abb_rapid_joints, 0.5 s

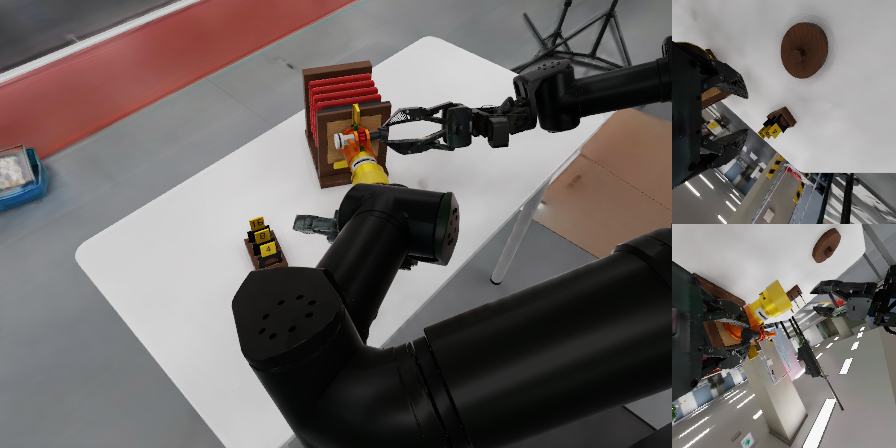R joints -32 -43 60 -76 19 -27 -13, 535 -62 162, 64 76 -8, 41 -25 88, 28. L joints 118 125 91 -121 -109 -46 -54, 484 190 115, 75 1 -66, 49 66 57, 61. Camera 73 535 789, 45 -44 -77, -70 -71 0
T_ROB_R: MoveAbsJ [-32.3,-42.6,59.5,-76.0,19.3,-26.9,-13.0], vmax, fine, tool0;
T_ROB_R: g_MoveTo 27.8;
T_ROB_L: MoveAbsJ [117.9,124.7,90.6,-120.5,-109.5,-46.2,-54.0], vmax, fine, tool0;
T_ROB_L: g_MoveTo 61.1;

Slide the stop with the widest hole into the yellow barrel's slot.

T_ROB_R: g_MoveTo 0.0;
T_ROB_L: MoveAbsJ [112.1,118.8,94.8,-112.8,-93.6,-43.0,-39.0], vmax, fine, tool0;
T_ROB_L: g_MoveTo 49.8;
